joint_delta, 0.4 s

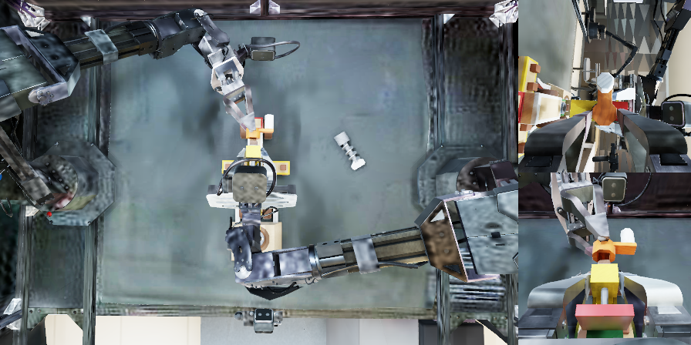R joints 14 34 -19 -59 95 112, 51 23 172, 88 0 -48, 0 -100 0, 27. L joints 42 33 4 -81 97 35, 109 28 172, -87 -49 -5, -3 -6 100, 25. Camera -1 1 700, 4 2 -100, 1 -100 -2

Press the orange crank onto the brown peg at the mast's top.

R500500500500500500473 L494502500503490496475
